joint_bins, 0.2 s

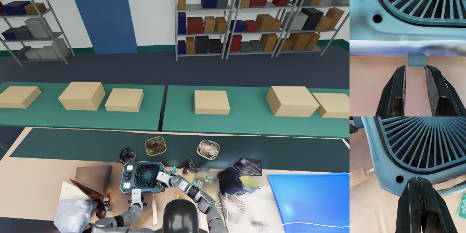R joints -66 -4 46 27 22 50 28, 309 124 63, 19 65 -73, 96 -28 1, 0. L joints -30 91 -79 -26 -91 -17 33, 244 244 34, 70 4 -72, 7 -100 1, 19. Camera -61 10 1081, 67 3 -74, 2 -100 -2

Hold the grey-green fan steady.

127 127 129 128 128 127 129 0 127 127 128 129 128 129 128 0
